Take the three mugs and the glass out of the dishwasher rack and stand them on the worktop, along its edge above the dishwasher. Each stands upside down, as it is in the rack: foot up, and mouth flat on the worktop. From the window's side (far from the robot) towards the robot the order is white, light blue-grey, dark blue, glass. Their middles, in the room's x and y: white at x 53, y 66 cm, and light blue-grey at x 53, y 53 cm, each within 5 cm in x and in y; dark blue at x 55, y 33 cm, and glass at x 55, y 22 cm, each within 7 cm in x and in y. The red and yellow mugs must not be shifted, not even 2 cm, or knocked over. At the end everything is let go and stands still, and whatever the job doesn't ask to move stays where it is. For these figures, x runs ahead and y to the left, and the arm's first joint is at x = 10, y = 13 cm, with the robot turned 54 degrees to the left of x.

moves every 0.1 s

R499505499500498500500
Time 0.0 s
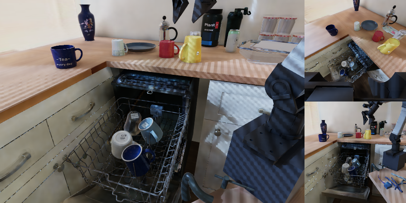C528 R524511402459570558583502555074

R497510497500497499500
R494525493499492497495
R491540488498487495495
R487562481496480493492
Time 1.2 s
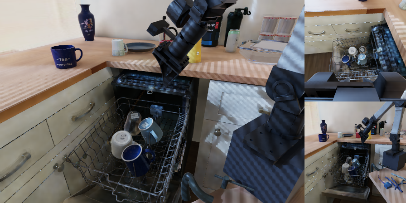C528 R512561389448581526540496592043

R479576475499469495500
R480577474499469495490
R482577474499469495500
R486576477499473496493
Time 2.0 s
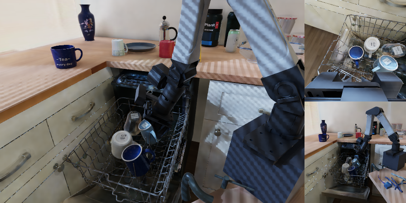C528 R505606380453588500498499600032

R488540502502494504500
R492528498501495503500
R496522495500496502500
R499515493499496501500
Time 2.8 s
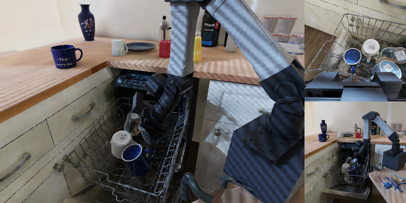C528 R501613383448586503497494600032

R507511486496497498500
R507510487497497498500
R505506490497498498500
R504503494
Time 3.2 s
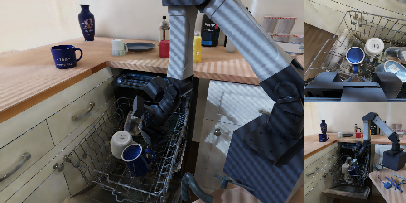C528 R502615381449586500494497600032

R504501496
R504501497
R504501497
R504501497
R504502497
R504501497
R504501497
R504501497
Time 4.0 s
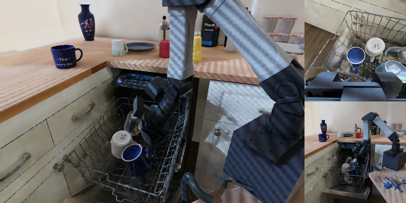C528 R502615380449586499494497600032

R503501498
hold
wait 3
R499502501
R499505501
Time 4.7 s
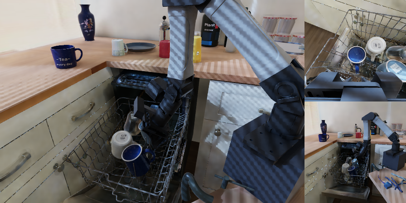C528 R503615380450587499494498600032

R498512502500500499500
R496519503500499499500
R491524506501499499500
R485526510502499500500
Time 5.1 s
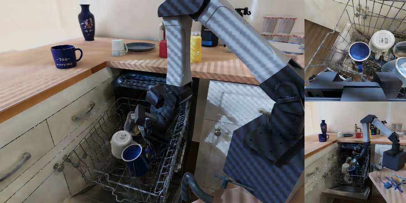C528 R505623377454589495493502600032

R483524512503499501500
R483523512504499502500
R484520511504500503500
R482520512504500504500
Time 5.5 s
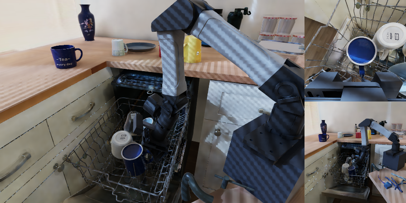C528 R505631377457590493493504600032

R481516513505500505500
R478513515505500506500
R477507515506500506500
R477504515506500506500
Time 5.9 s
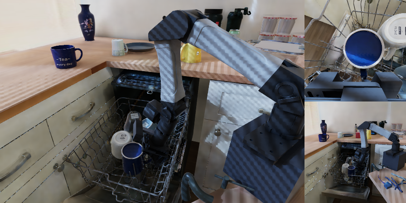C528 R505636377458591493493505600032

R477501514506500507500
R477500514506500507500
R477500514505500507500
R477499514505500507500
R477499514505499507500
R477499514505499507500
R477499514505499507500
R477499514505499507500
R478497513505499507500
R479495513505499507500
R482488513505499507500
R485482512505499507500
R487471512505499507500
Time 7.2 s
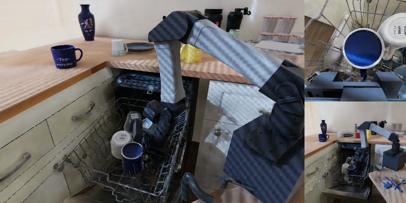C528 R505636377458590494493504600032

R489460512505499506500
R486455515505499506500
R484457517505499506500
R485466516504500506500
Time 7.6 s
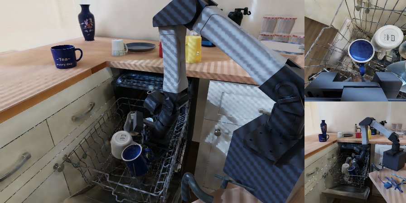C528 R505626377456590495492502600032

R489474512503500505500
R493482509502500503500
R494487507
R493488509502500503500
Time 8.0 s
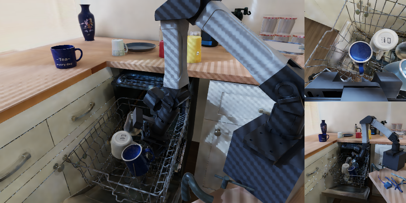C528 R504624377456590495492502600032

R491487511503500504500
R491487511503500504500
R490487511503500504500
R490489511503500504500
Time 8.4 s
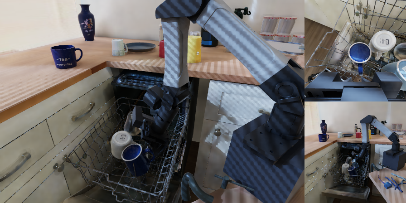C528 R503622378455589496492501600032

R493493508502500503500
R497497505
R499500503
R498500502
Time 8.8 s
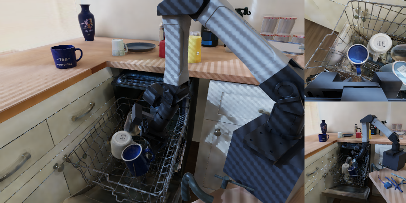C528 R503621379453588496492500600032

R498500502
R498500502
R498500501
R498500501
R498500501
R498500502
R498500501
R498500501
R498500501
R498500501
R498500501
R499500501
hold
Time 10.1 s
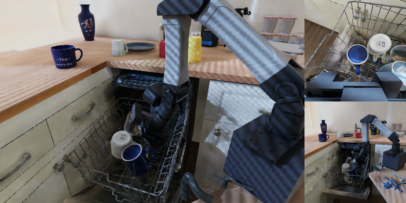C528 R502621380453588497492499600032

hold
R499501502
R499503502
R499508503500499501509
R500513502500499501509
